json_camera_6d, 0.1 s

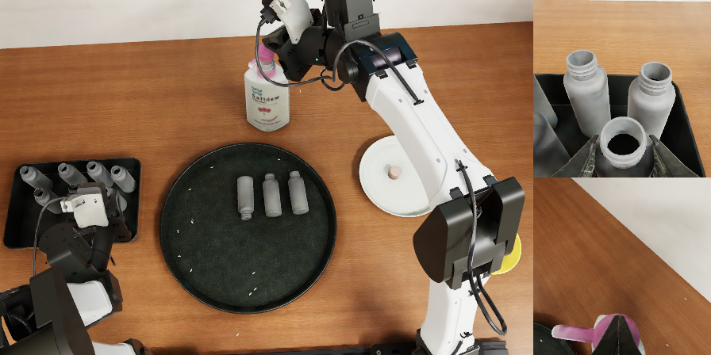R 4 -228 754, -70 -26 67, 57 -76 30, 0. L -312 37 877, -5 -72 69, 100 -7 0, 30. Camera 891, -2 -37 -93
{"right": {"position": [0.004, -0.228, 0.754], "rotation": [-0.437, -0.592, -0.678, 0.570, -0.765, 0.300], "gripper": 0.000}, "left": {"position": [-0.312, 0.037, 0.877], "rotation": [-0.051, -0.688, -0.724, 0.998, -0.070, -0.004], "gripper": 0.030}}

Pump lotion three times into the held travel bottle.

{"right": {"position": [0.004, -0.229, 0.754], "rotation": [-0.436, -0.591, -0.679, 0.572, -0.764, 0.298], "gripper": 0.000}, "left": {"position": [-0.312, 0.037, 0.877], "rotation": [-0.051, -0.688, -0.724, 0.998, -0.069, -0.004], "gripper": 0.055}}
